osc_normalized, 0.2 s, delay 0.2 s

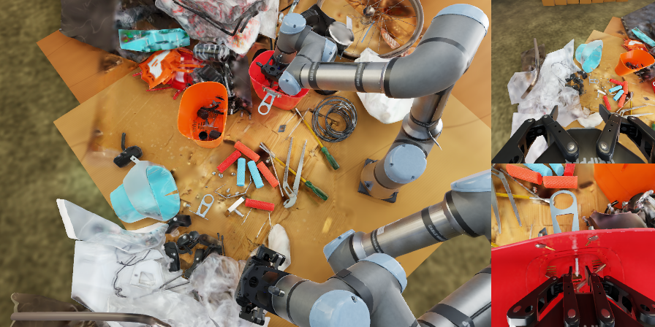R 495 -437 73, 5 21 -98, 96 -28 -1, 30. L 375 270 434, 49 0 -87, -4 -100 -2, 88. Camera 380 249 1213, 10 -29 -95, -95 -32 0

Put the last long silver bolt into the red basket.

[-0.004, 0.109, 0.129, -0.012, -0.014, 0.105, 0.30, 0.000, 0.000, 0.000, 0.000, 0.000, 0.000, -1.00]
